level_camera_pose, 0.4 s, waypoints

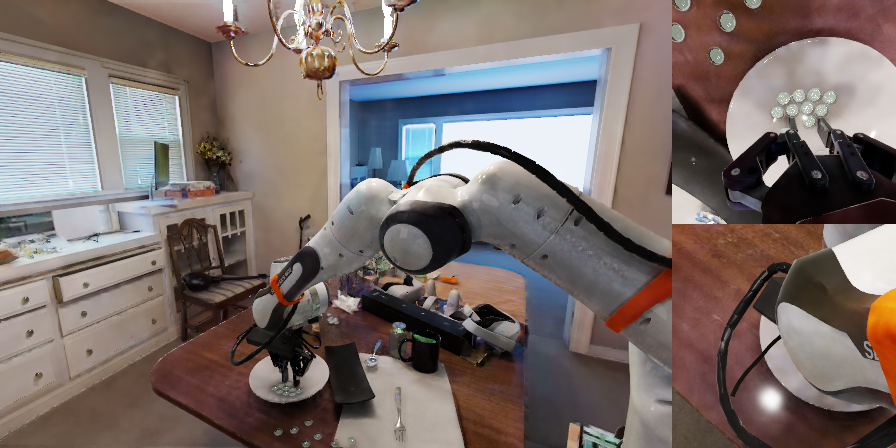R -123 597 785, 1 100 0, -88 1 47, 34. Camera 621, 0 20 98, 100 0 0
R469649446501600500412501547034

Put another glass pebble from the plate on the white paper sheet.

R469649446500600500412500547000
